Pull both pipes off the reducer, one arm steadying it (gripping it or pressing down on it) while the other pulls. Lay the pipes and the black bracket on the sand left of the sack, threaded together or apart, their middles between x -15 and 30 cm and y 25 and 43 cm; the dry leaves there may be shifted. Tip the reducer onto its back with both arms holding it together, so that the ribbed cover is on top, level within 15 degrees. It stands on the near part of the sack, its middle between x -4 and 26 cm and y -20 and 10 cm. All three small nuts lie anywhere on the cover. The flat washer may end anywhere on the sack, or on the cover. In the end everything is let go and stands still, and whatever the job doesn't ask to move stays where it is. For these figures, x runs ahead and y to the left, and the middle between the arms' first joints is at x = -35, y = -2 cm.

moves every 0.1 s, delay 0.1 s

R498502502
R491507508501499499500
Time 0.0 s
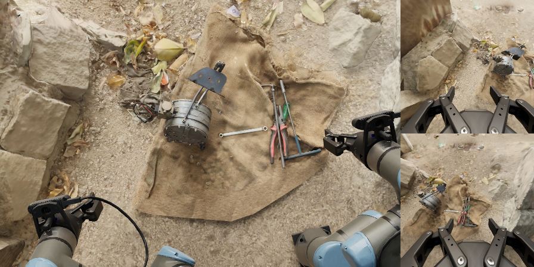C584 R598749283485587547596501527088 L429752237491588546597498523087

R480515517501498498500
R468525525502497497500
R458533530503496497500
R448542532504495496500
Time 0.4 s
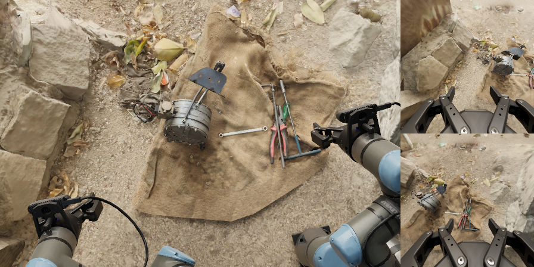C584 R590755290486586549595499530088 L429752237491588546597498523087

R440549531504494496500
R432557527505493495500
R428562520506493496500
R424567512507492496500
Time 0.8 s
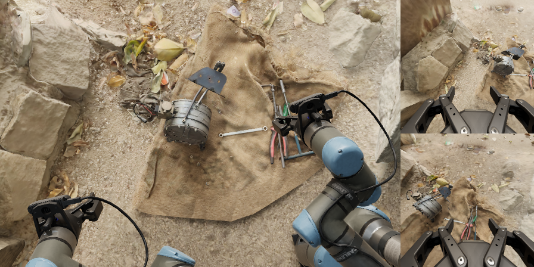C584 R568773300487584553593492537088 L429752237491588546597498523087

R425570503507492496500
R427571493508491496500
R432570483509491497500
R438568475509491498500
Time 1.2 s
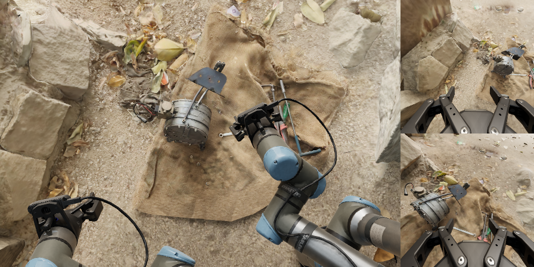C584 R541798301485579559588483545088 L429752237491588546597498523087

R446565469509491498500
R455559464509492499500
R465553462509492500500
R473546461508492500500
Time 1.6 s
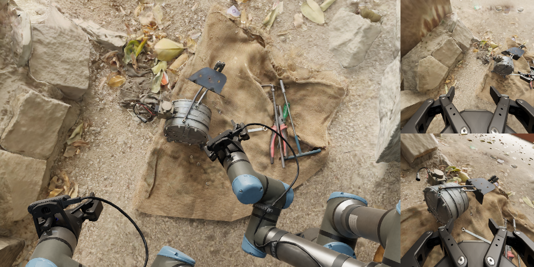C584 R522821289479572566582476552088 L429752237491588546597498523087

R480539463508492500500
R486531465507493501500
R491524470507493502500
R495518474506494502500
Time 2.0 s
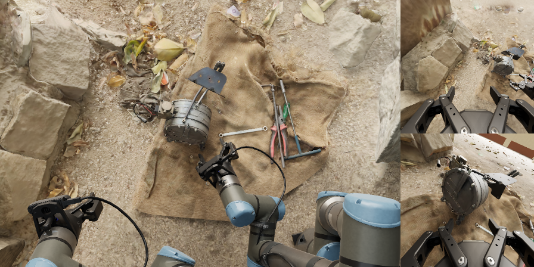C584 R515835276472565570577471557088 L429752237491588546597498523087

R497513479505495501500
R498509485503497501500
R499505491
R500502496
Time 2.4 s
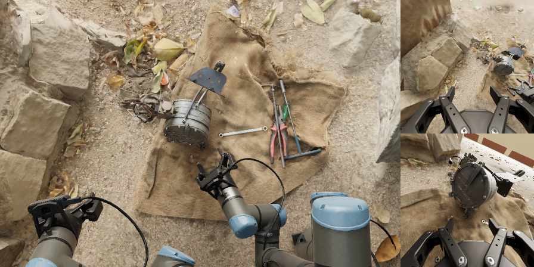C584 R514839269467561572574469560088 L429752237491588546597498523087

hold
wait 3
L500500502
L501499507499502498500
L502498516498504495500
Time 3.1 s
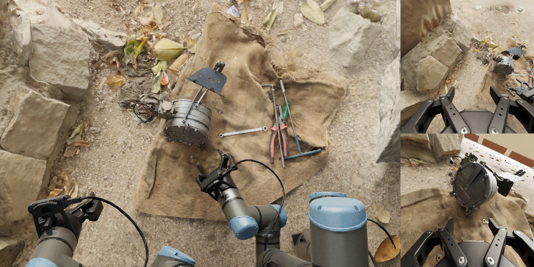C584 R514840268466560572574470560088 L429752237491588546597498522087

L503497525497507491500
L504498534497509489500
L506500542496510487500
L509503551494511486500
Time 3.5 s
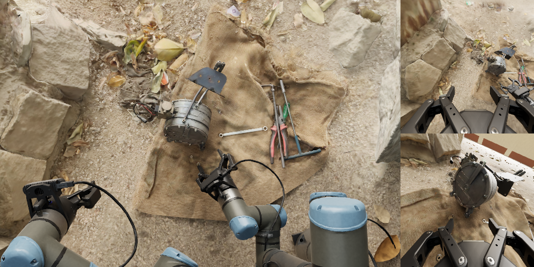C584 R514840268466560572574470560088 L430751247505590543598488514087

L514507558493512484500
L518513565491514483500
L524521569490514482500
L531529573489514482500
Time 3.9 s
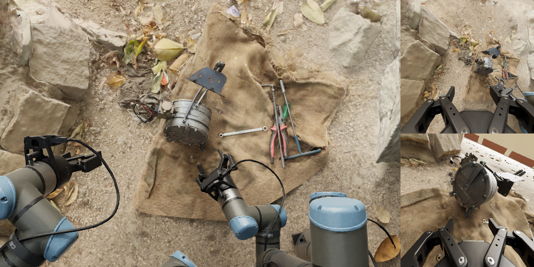C584 R514840268466560572574470560088 L435755268530590532595469500087

L538537573488514482500
L546544573487514482500
L553552570485514483500
L560558565485513484500
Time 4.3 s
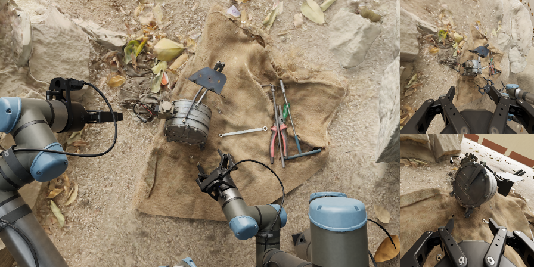C584 R514840268466560572574470560088 L450768295554584511584447491087

L565563558484512486500
L569566550485511487500
L570567541485510489500
L568565532486509490500
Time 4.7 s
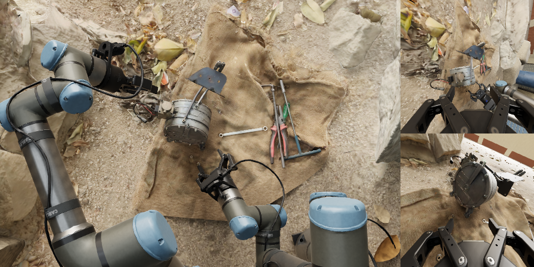C584 R514840268466560572574470560088 L473791315567572486572431491087

L563560523487508492500
L556554516488506493500
L547545510491505495500
L535535506493504497500
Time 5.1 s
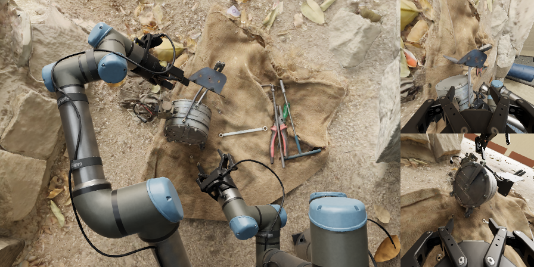C584 R514840268466560572574470560088 L496813324572561468564423496087

L522521503496503498500
L509509501
L503502500
hold
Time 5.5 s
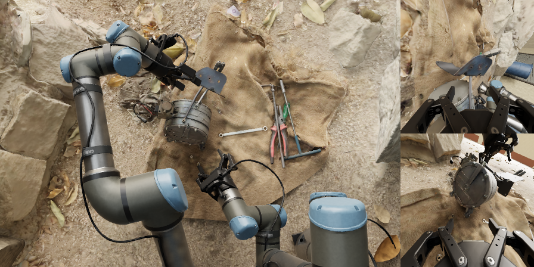C584 R514840268466560572574470560088 L503820325573558463562421498087

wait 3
R498503503500500500493 L501501500500500500492
R497506506500500500494 L501501499500500500492
R497506506500500500494 L501501499500500500492
R497506506500500500486 L502501499500500500483
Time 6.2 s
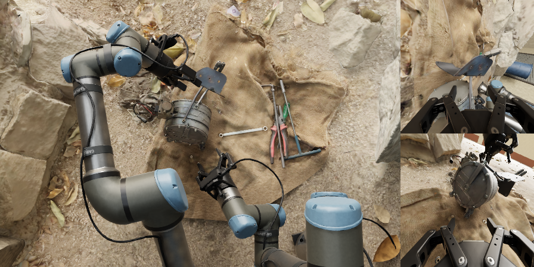C584 R513841270466560572574470560081 L504820324573558463562421498079

R497506506500500500487 L502501500500500500483
R496508508500500500487 L502501499500500500483
R496508508 L502501499
R496506507 L502501498
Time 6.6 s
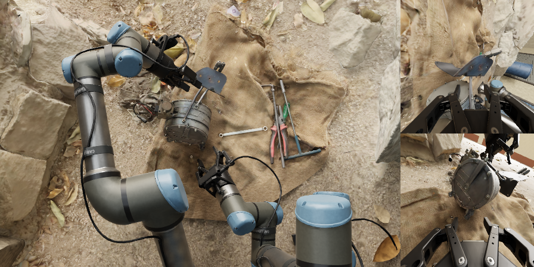C584 R512843272466560572574470560068 L504821324573558463562421498062

R497506506500500500487 L503501499500500500483
R497507506500500500487 L503501498500500500483
R496508508500500500487 L503502499500500500485
R496508508 L503502498
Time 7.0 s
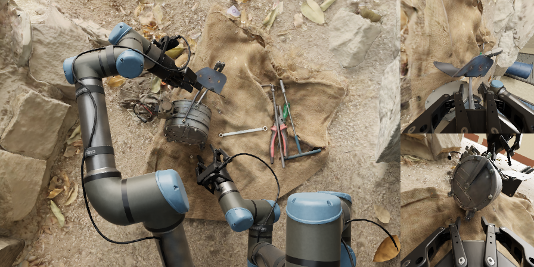C584 R511845274466560572574470560055 L505821324573558463562421498045

R497506506 L502501499
R497506506500500499494 L503502498500500500490
R497506507500500499494 L504503498500500500490
R497507508500500500494 L505503498500500500491
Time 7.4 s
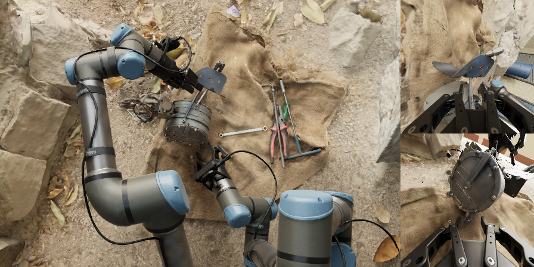C584 R510847276466560572574469560052 L506822323573558463562421498040

R497507507 L504503498
R498505505 L502501499
R498504504 L503502498
R498504504 L504503498
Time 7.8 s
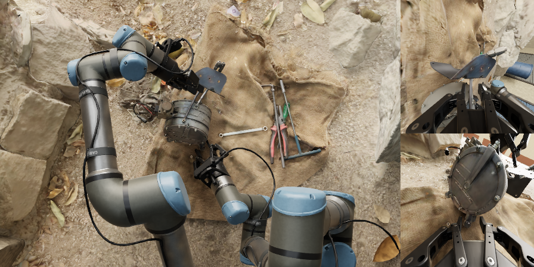C584 R509849279466560572574469560049 L507823322573558463562421498036

R497505505 L506504497
R498505505 L505503498
R498504504 L504502498
R499503504 L503502498
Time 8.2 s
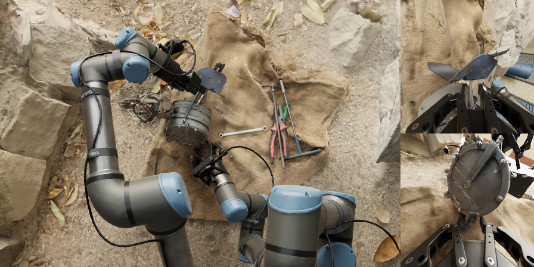C584 R508851280466560572574469560049 L509825322573558463562421498036

R499502503 L502501498
R500502502 L503501499
R499502502 L503501499
R499503502 L503502499
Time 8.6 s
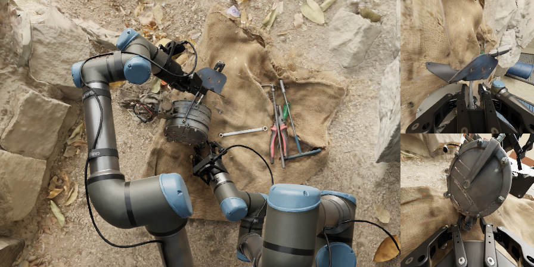C584 R508851281466560572574469560049 L510825321573558463562421498036

R499503503 L502502499
R499502502 L502501499
R499502502 L502501499
R499502502 L502501499
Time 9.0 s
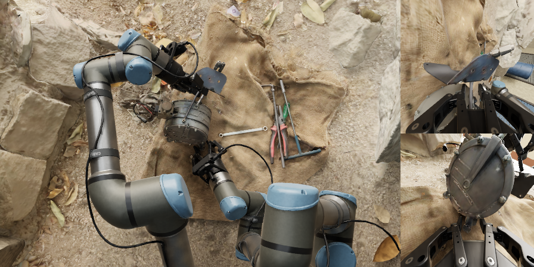C584 R507852282466560572574469560049 L511826321573558463562421498036

R499503502 L502501499
R499502502 L502501499
R499502502 L502501499
R500502502 L502501499
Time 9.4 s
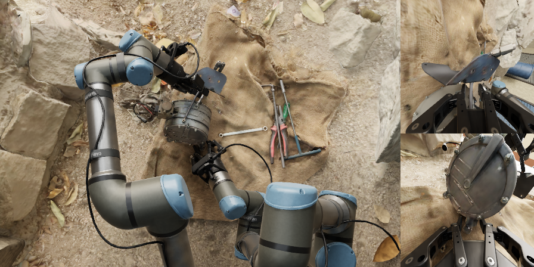C584 R507852282466560572574469560049 L512827320573558463562421498036

R500502502 L502501499
R499502502 L502501499
R499502502 L502501499
R499502502
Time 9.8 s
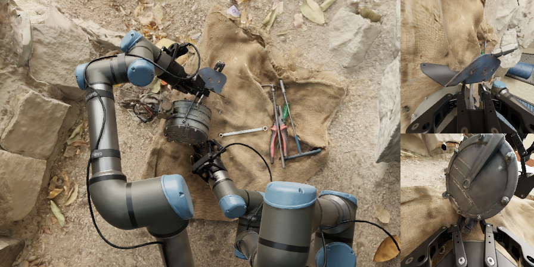C584 R507853283466560572574469560049 L512827320573558463562421498036

hold
hold
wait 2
R500500500500500500493 L500500500500500500492
R500500500500500500493 L500500500500500500492
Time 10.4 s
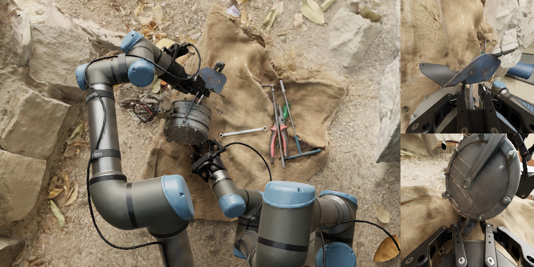C584 R506853283466560572574469560049 L513827320573558463562421498036

R500500500500500500490 L500500500500500500486
L500500500500500500494
R500500500500500500493 L500501500500500500490
L501501500500500500495
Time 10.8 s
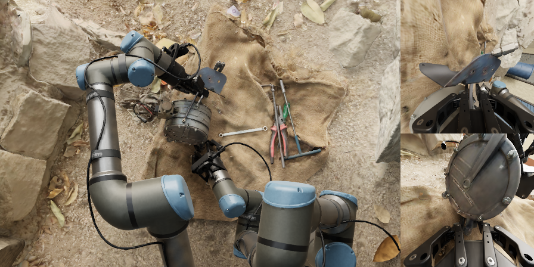C584 R506853283466560572574469560039 L513827320573558463562421498022

R500500500500500500494 L501501500500500500491
hold
R500500501500500500465 L501500499500500500483
R500500501500500500466 L501500500500500500486
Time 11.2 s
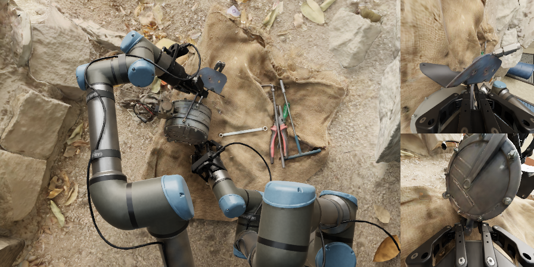C584 R506853283466560572574469560035 L512828320573558463562421498013

R500500501500500499466 L501499500500500500488
R500500500500500500490 L500500500
R500500500
R500500499 L499500500500500500514
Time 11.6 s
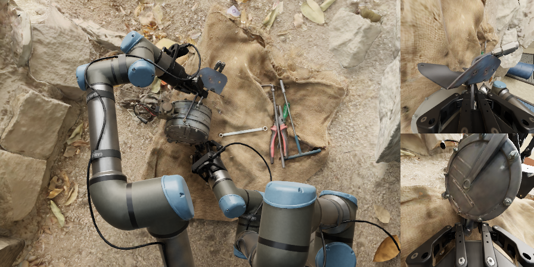C584 R507853283467560573574469560034 L513828320573558463562421498010

hold
R501500499
L499500500500500500492
L499500500500500500487
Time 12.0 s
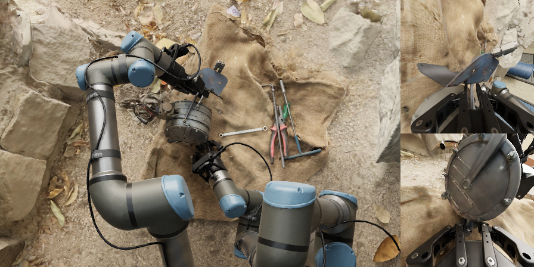C584 R507853283466560572574470560034 L513828320573558463562421498024

L499500500500500500488
L500500500500500500488
L500500500500500500488
L500500500500500500489
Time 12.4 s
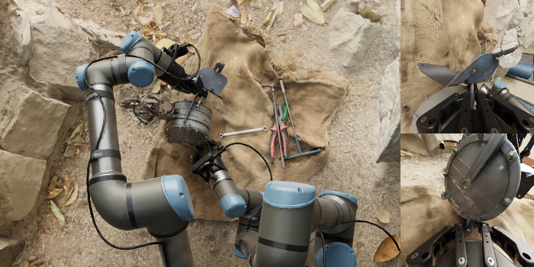C584 R507853283466560572574470560034 L512828320573558463562421498010

L500501500500500500491
L500501500500500500492
L500501500500500500492
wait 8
L500500500
L500499501
L500497501
L501496501
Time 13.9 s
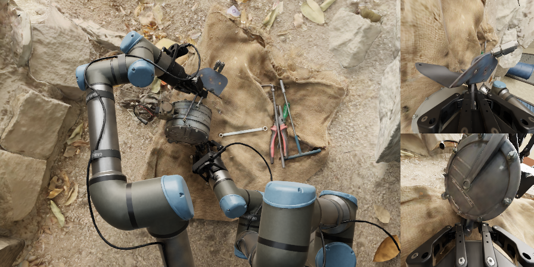C584 R507853283466560572574470560034 L512827320573558463562421498009

L501495502
L502494503
L502492503
L502492503
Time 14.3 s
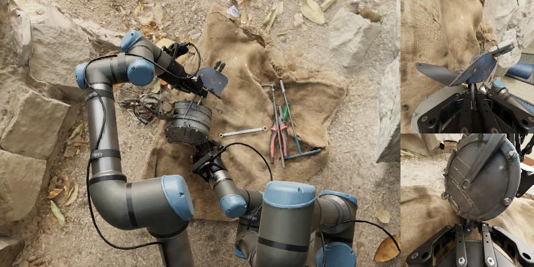C584 R507853283466560572574470560034 L513826320573558463562421498008

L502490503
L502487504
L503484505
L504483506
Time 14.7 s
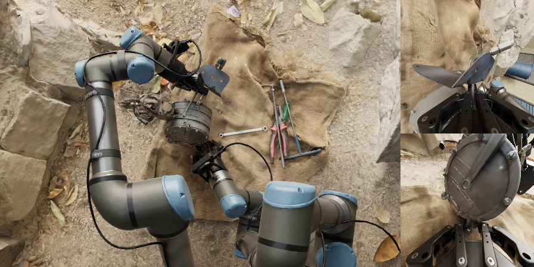C584 R507853283466560572574470560034 L513822321573558463562421498008

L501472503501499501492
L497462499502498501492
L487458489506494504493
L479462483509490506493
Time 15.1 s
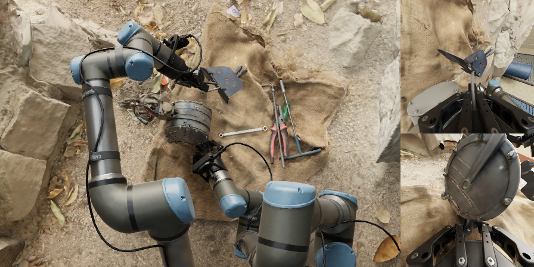C584 R507853283466560572574470560034 L513812322573559465563422498007

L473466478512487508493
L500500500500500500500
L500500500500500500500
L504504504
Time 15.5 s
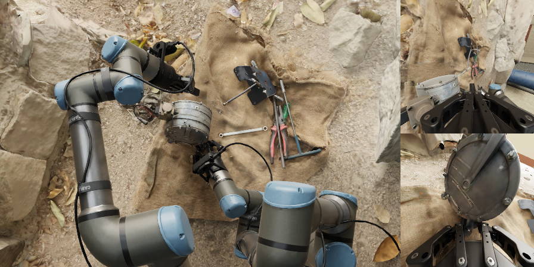C584 R507853283466560572574470560034 L508804318572565476567426497000

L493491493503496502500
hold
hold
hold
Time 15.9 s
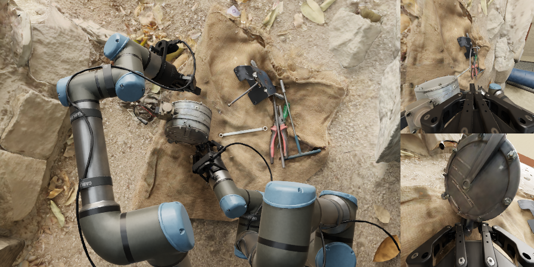C584 R507853283466560572574470560034 L508803317572566477567426497000

R500499498500500500514
R501498497500500500513
R502497496500500500517
R502496496500500500513
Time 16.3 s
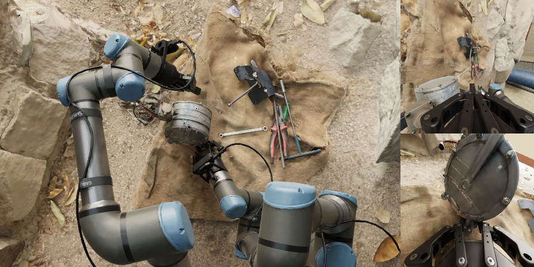C584 R507853282466560572574469560042 L507803317572566477567426497000

R504492491500500500506
R506487485
R510480477500500500518
R512477473500500500516
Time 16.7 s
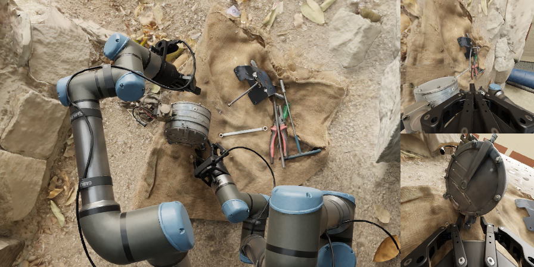C584 R509850278466560572574469560052 L507803317572566477567426497000

R522470474501501500526
R531466479503502499513
R543463494505503498517
R549465506507503497507
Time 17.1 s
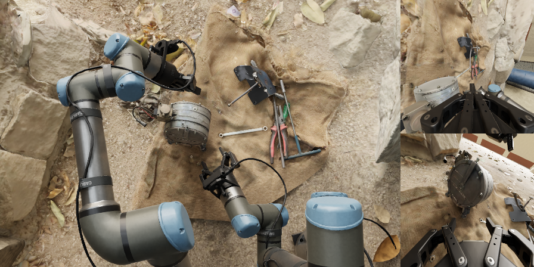C584 R518839270468559574574467558078 L508803317572566477567426497000

R534478509505502498507
R515491504
hold
hold
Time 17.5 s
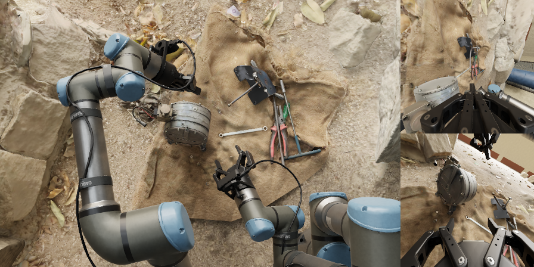C584 R529832272471556578575463555085 L508803317572566477567426497000

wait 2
R500500503
R501501512499501499500
R504502525
R508503538500502498500
R513504550501503498500
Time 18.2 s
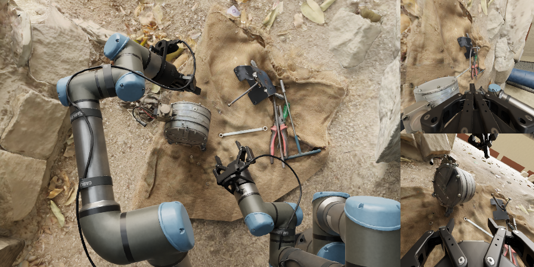C584 R529832278472557578575462554085 L508803317572566477567426497000

R519504559503503498500
R527505566504503498500
R536505568506502497500
R542505568507503497500
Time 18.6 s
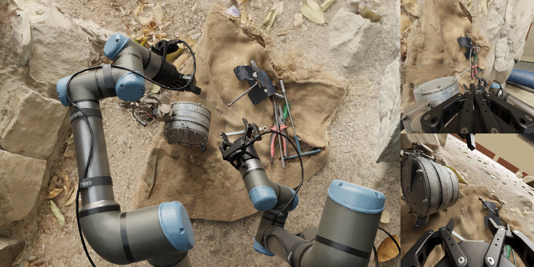C584 R537834299476554581576458550085 L508803317572566477567426497000

R545505561508502496500
R544505552508502496500
R538504538507501496500
R526503524504501498500
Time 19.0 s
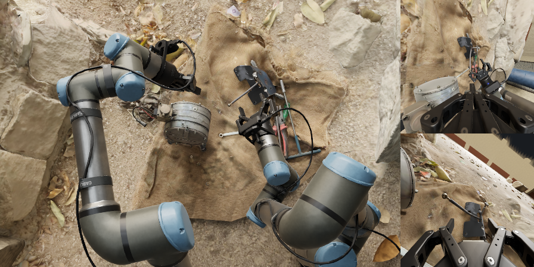C584 R552835320481547586575450544085 L508803317572566477567426497000

R512501510
R503500503
hold
hold
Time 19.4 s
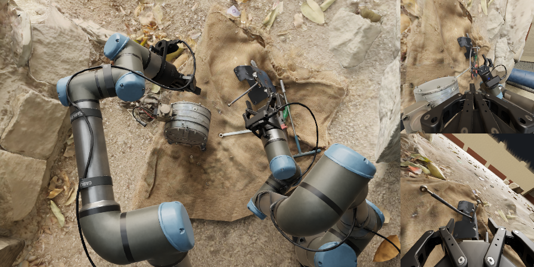C584 R557836325482545587574448542085 L508803317572566477567426497000

hold
R500500501
R500501502
R500501503
R500502503
R500502502
R500502502
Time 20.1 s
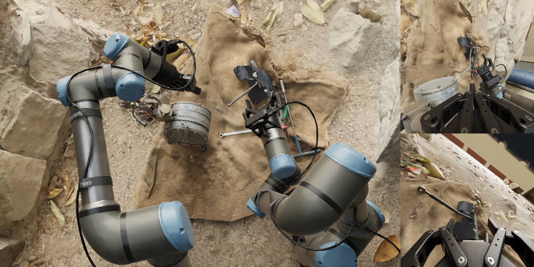C584 R557836326482545587575448542085 L508803317572566477567426497000

R500502502
R499501503
R500502502
R500502502
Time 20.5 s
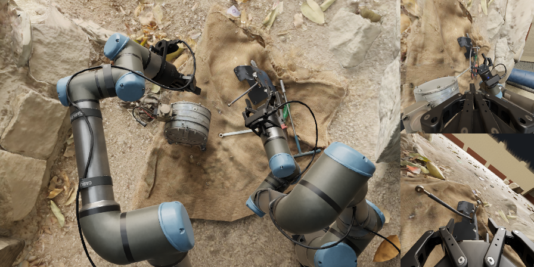C584 R557836326482545587575448542085 L508803317572566477567426497000

R500503502
R499502503
R499501503
R500502503
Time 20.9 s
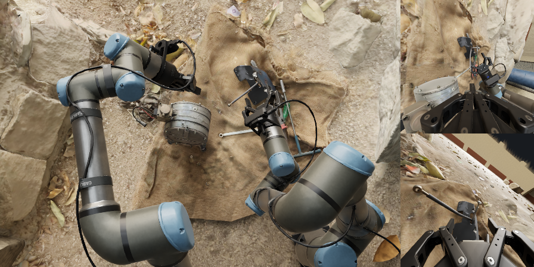C584 R557837327482545587575448542085 L508803317572566477567426497000

R500502502
R500502502
R500501502
R500502503
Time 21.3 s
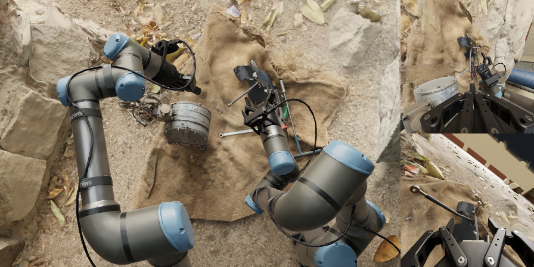C584 R556837328482545587575448542085 L508803317572566477567426497000

R500503503
R500502502
R500502502
R500501502
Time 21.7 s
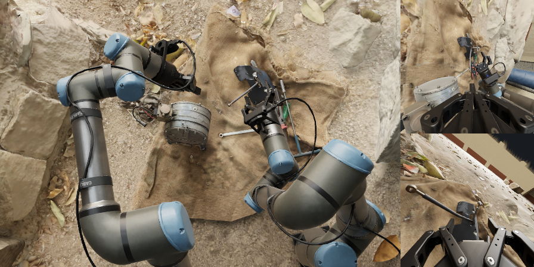C584 R556838329482545587575448542085 L508803317572566477567426497000

R499502502
R500502502
R500503502
R500502503
